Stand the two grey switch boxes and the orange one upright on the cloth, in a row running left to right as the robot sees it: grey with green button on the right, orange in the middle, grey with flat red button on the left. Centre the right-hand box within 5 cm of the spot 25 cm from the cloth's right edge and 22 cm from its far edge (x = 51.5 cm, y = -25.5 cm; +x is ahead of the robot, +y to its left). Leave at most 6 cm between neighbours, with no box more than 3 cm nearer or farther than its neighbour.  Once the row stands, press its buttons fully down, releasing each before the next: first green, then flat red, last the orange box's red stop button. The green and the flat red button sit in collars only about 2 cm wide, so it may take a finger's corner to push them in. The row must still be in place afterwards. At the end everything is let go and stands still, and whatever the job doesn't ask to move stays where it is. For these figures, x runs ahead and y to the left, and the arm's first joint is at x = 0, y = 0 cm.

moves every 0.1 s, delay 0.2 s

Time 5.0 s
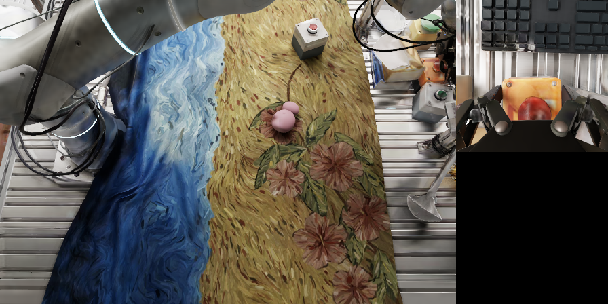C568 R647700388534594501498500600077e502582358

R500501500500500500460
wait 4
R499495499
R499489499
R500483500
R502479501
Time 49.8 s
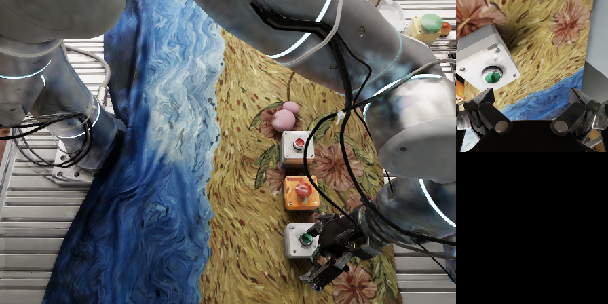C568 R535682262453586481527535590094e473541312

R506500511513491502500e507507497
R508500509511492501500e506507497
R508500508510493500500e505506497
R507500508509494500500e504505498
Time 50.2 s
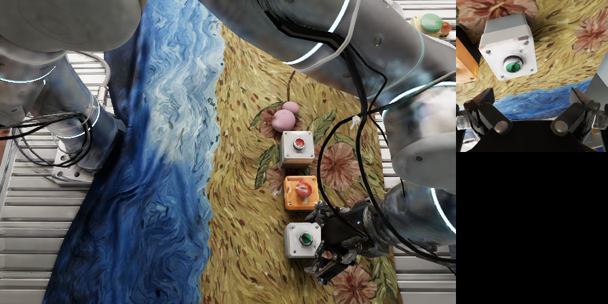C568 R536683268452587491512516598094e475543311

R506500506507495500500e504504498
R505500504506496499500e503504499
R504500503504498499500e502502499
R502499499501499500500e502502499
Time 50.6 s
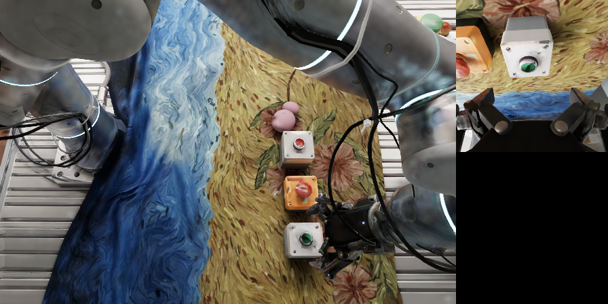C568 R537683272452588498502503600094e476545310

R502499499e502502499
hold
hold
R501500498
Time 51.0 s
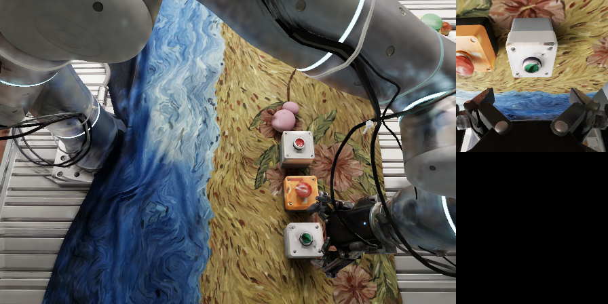C568 R538682273452588500500500600094e477545310

R501500498
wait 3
R500502500500500500460
R500503500500500500460
R500503500500500500460
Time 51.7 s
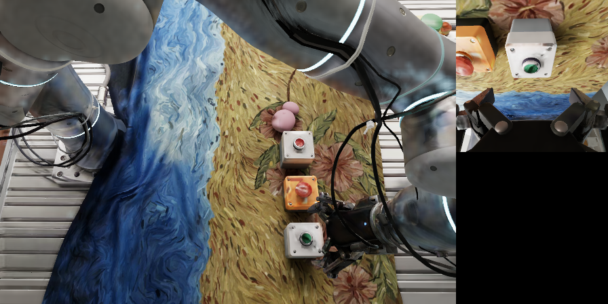C568 R538683272452588500500501600094e477545310

R499503500500500500460
R499504500500500500460
R498504500500500500460
R498504501500500500461
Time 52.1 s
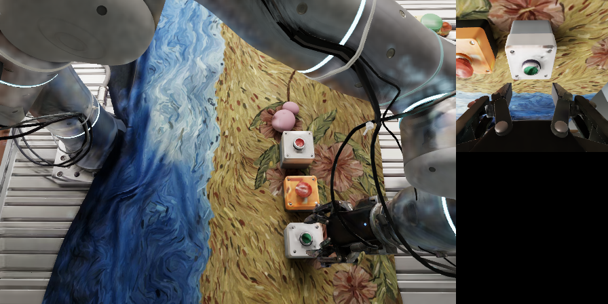C568 R538683272452588500500501600047e477546310

R498504501500500501478
R498504500500500501487
R499504500
R500503500
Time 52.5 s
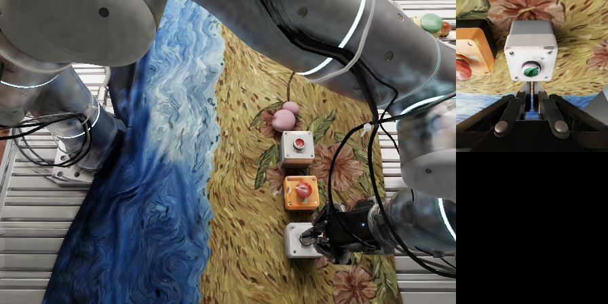C568 R538685272452588500500500600000e477546310

R500503500
R500504500
R499504500
R499503500
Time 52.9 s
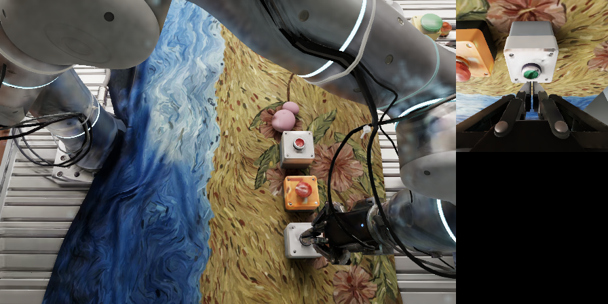C568 R538686272452588500500500600000e478546309

R499503500
R499504500
R499504500
R499504500
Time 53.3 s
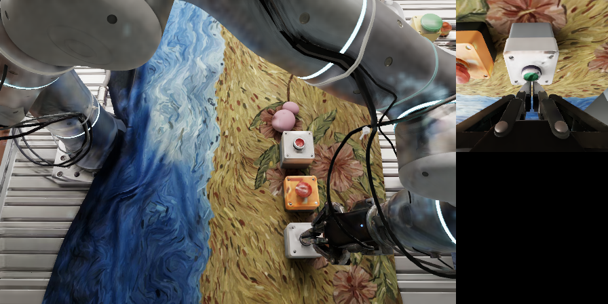C568 R538687272452588500500500600000e478547309

R499504500
R499504500
R498503500
R498502500
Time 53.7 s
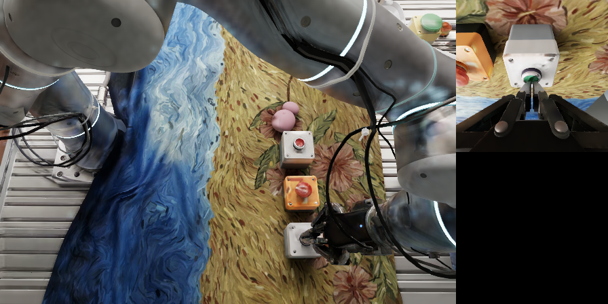C568 R538688272452588500500500600000e478547309

R498501500
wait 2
R499502500
R499503500
R499503500
R499502500
R499502500
R499502500
R499502500
R499502500
R499502500
R499502500
R499502500
R499502500
R499502500
R499502500
R499502500
R499496500
R499490500
R500486500
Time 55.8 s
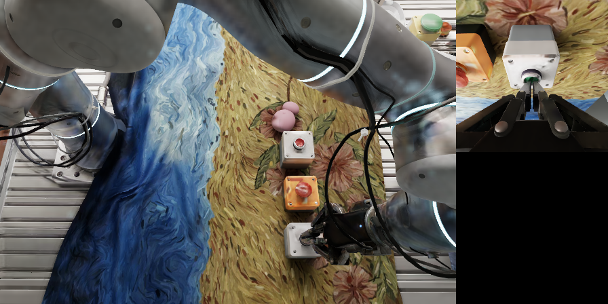C568 R538688272452588500500500600000e478547309

R503483500
R504482500
R504487500
R504493501
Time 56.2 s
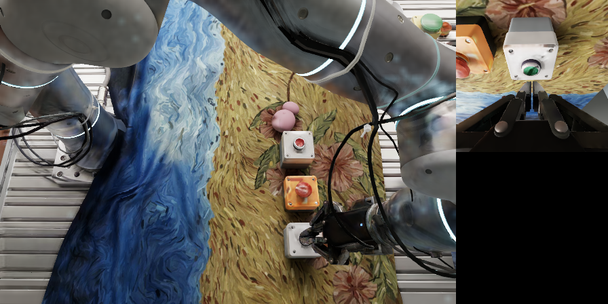C568 R537684272451587500500501600000e477546310

R502497501
R502498501
R502498501
R502499501
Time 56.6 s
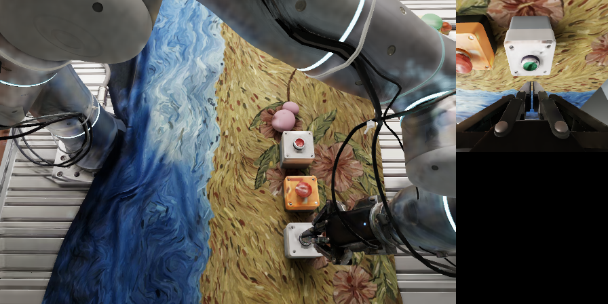C568 R537682272452587500500501600000e477545310

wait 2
R504500518e499497506
R510501560e500491523
R511502610501499499500e499485543
R502502637501497500500e495481554
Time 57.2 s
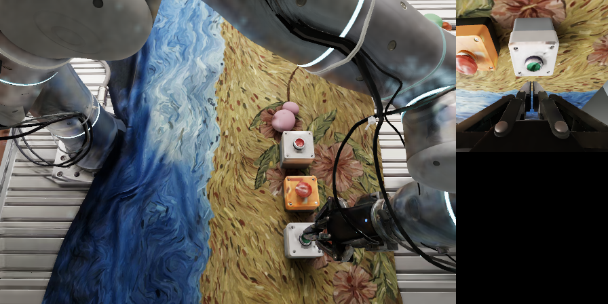C568 R539681277452588500502501600000e476544313

R488500625500496501500e491482549
R484500582500497502500e492488532
R488501531e496495513
R495501501
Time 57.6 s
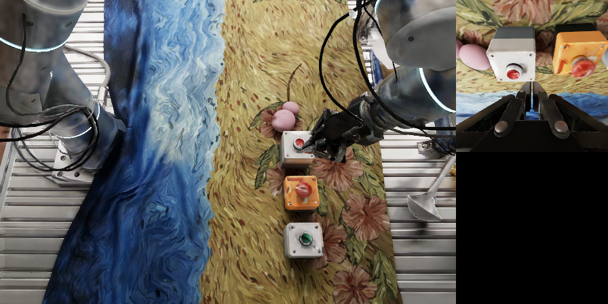C568 R541682322453588501501500600000e475539329

R497501494
R498501496
R498501497
R498501497
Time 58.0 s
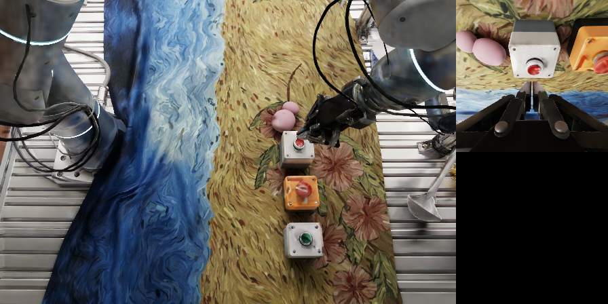C568 R538682330452588500500500600000e474538332

R498501498
hold
hold
hold
hold
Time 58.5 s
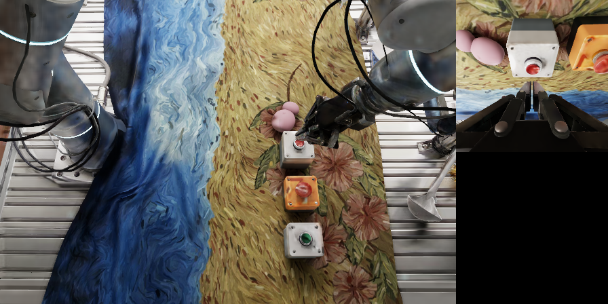C568 R538682330452588500500500600000e474538332

R500502500
R501504500
R500506500
R500506500
R499506500
R499505500
R499505500
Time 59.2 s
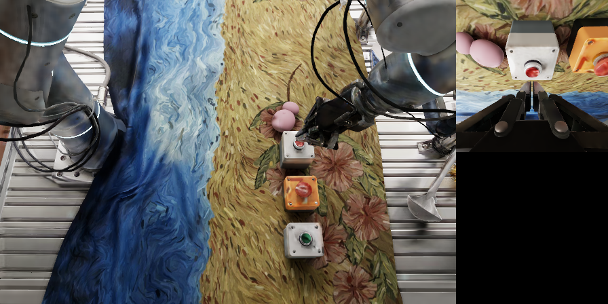C568 R538683330452588500500500600000e475538332

R499504500
R499504500
R500505500
R500505500
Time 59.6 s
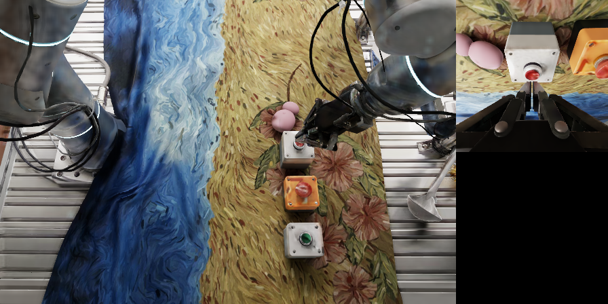C568 R538685330452588500500500600000e475539332

R499503500
R500503501
R500504501
R500504501
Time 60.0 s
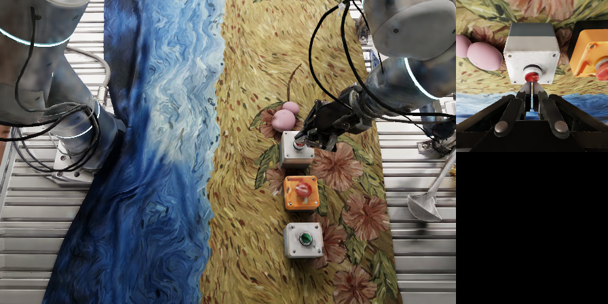C568 R538686329452588500500500600000e476539332

R499505500
R499505500
R499504500
R499504501
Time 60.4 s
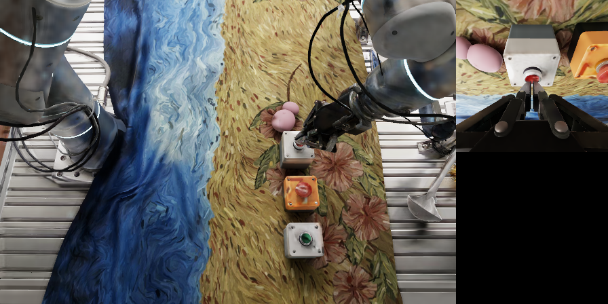C568 R538687329452588500501500600000e476539332

R499504501
R499504500
R499504500
R499504500
R499504501
R499504501
R499504500
R499504500
R499504500
R499504501
R499504501
R499504500
R499498500
R499492500
R500489496
R502487493
R503491494
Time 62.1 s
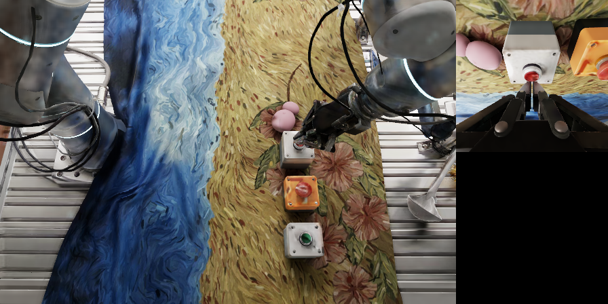C568 R537685329451587500500500600000e476539332

R503496491
R502499488
R501500484
R502500484
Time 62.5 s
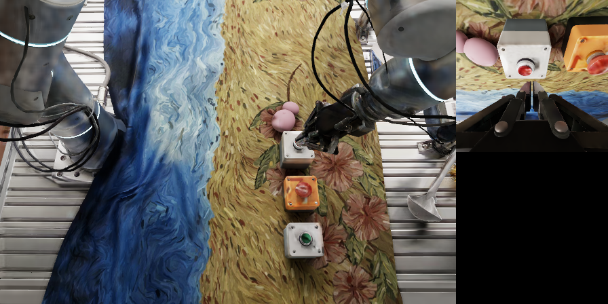C568 R538683326452588500500500600000e475538331

R502500485
R501500488
R501500487
R501500486
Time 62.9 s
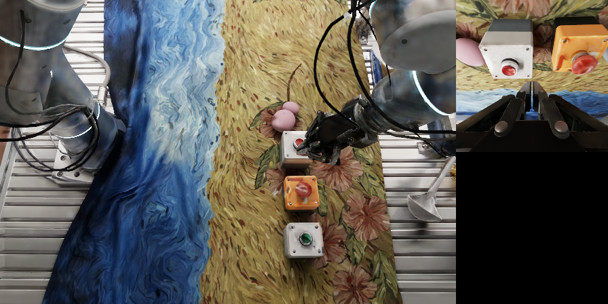C568 R538683320452588500500500600000e475538329

R501500485
R501500485
R502500485
R502500487
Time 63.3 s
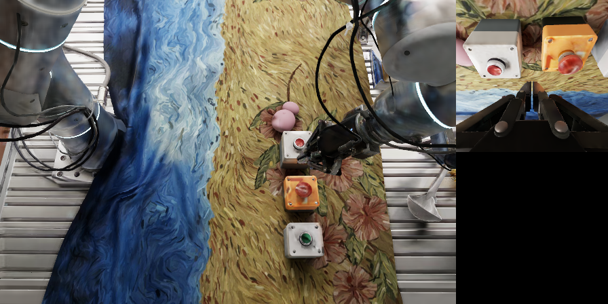C568 R538682314452588500500500600000e475539327

R502501487
R501501487
R501500487
R501500488
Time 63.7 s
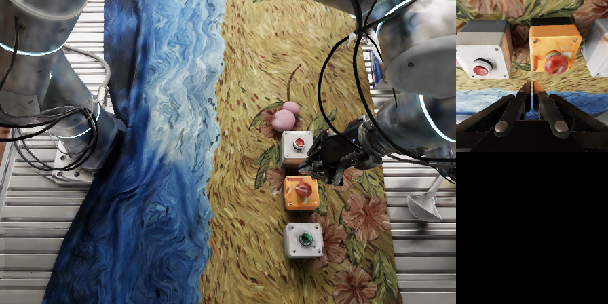C568 R538682309452588500500500600000e475539326

R502500490
R501501491
R501501492
R501500492
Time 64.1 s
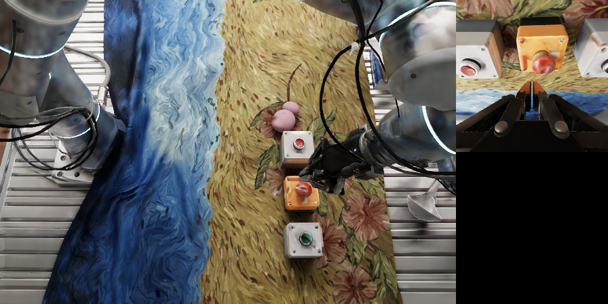C568 R538682305452588500500500600000e476540325

R502500494
R502502495
R501504496
R501504497
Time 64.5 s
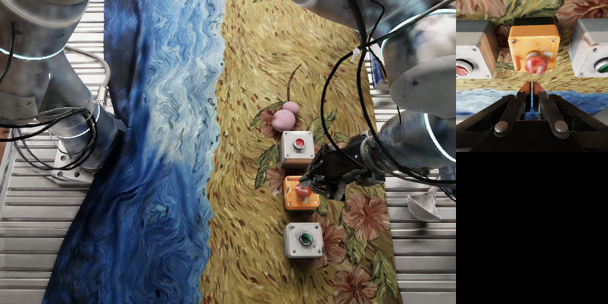C568 R538682302452588500500500600000e476540324

R501503498
R501504499
R501504499
R500504500
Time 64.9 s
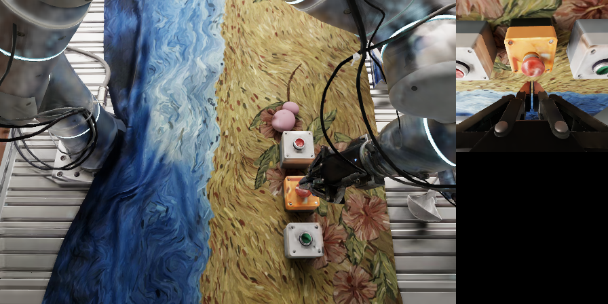C568 R538684301452588500501500600000e476541323

R500504500
R500504500
R500504500
R500505500
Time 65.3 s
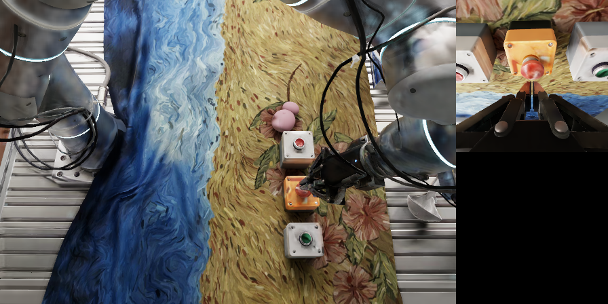C568 R539684301452588500501500600000e477541323

R500504500
R499503500
R499504500
R500504500
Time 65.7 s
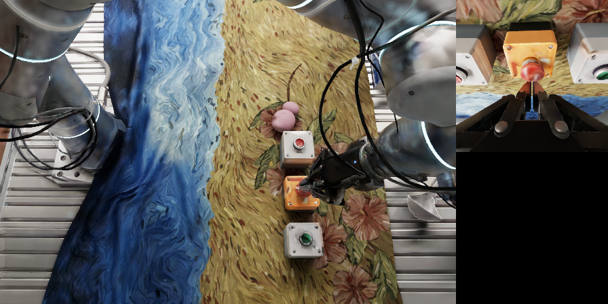C568 R539686301452588500501500600000e477541323

R499505500
R499505500
R499505501
R499504501
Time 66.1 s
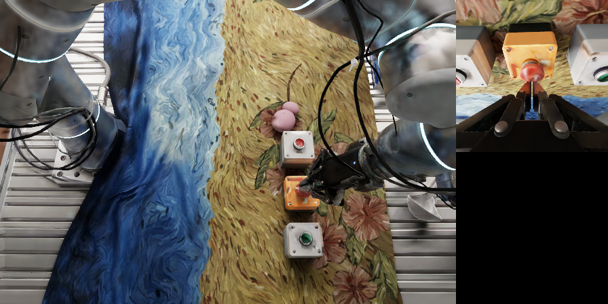C568 R539687301452588500501500600000e478542323

R499503501
R499503501
R499503501
R499503501
R499503500
R499503500
R499503501
R499503501
R499503501
R499503500
R499503500
R499503501
R499503501
R499497501
R499491501
R500490501
R503487500500500499540
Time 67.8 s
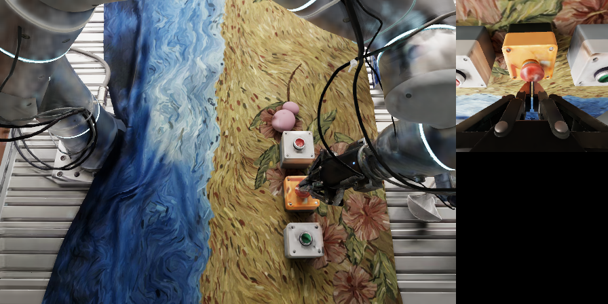C568 R538687301452587500500500600000e477542323

R503484501500500499540
R504482501500500499540
R504482501501500499540
R504485501501500499540
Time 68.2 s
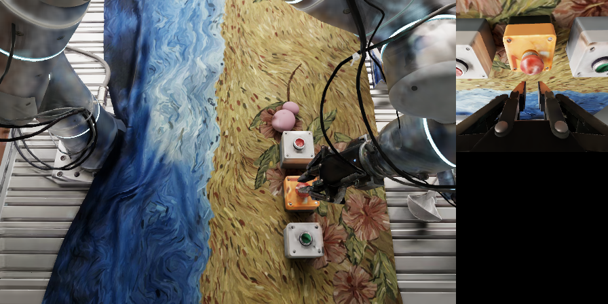C568 R537682300451587500501501600022e476540323

R504485501500500499540
R503484502500500499540
R503482502500500499527
R504482502500499499514
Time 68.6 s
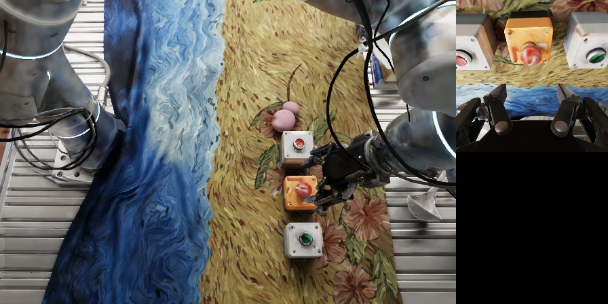C568 R537677300451587500501500600074e474538323

R504484502
R504490502
R504496502
R502498502
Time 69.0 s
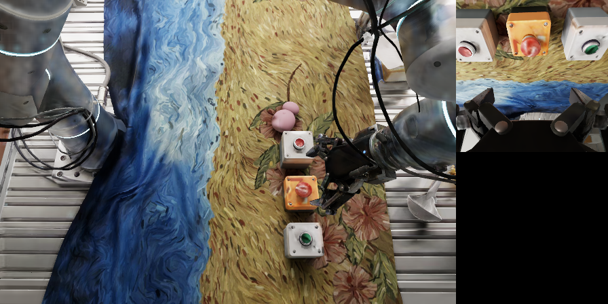C568 R538671300452587500501501600094e472537324

R502498502
R502499502
R502499502
R502499502
R501499502
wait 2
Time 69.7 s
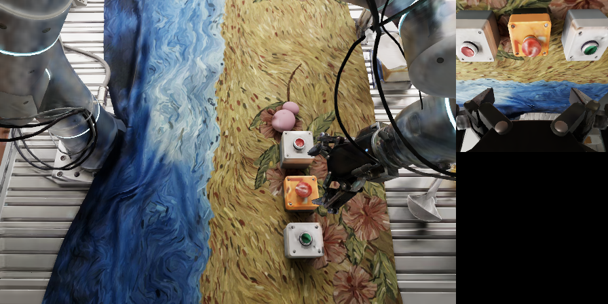C568 R538671300452588500500500600094e472537324

hold
hold
hold
hold
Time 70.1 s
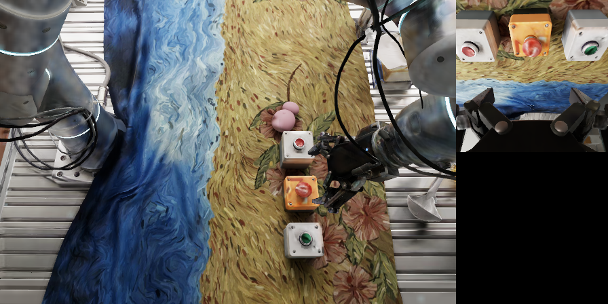C568 R538670300452588500500500600094e472537324

hold
hold
hold
hold
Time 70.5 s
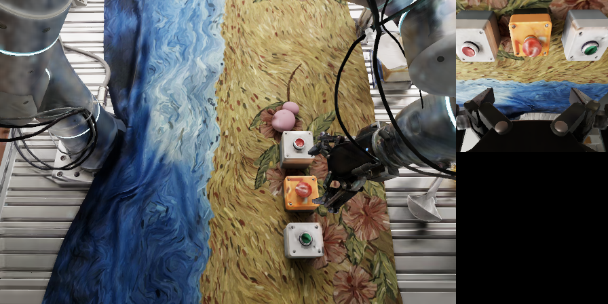C568 R538670300452588500500500600094e472536324

hold
hold
hold
hold
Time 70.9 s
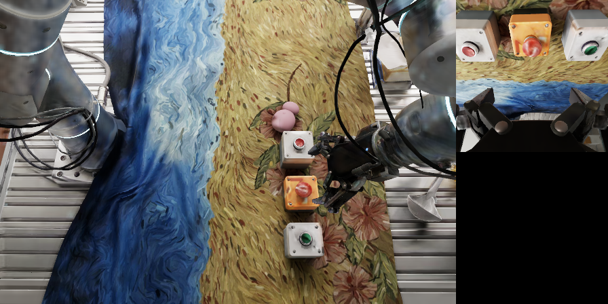C568 R538670300452588500500500600094e472536324

done
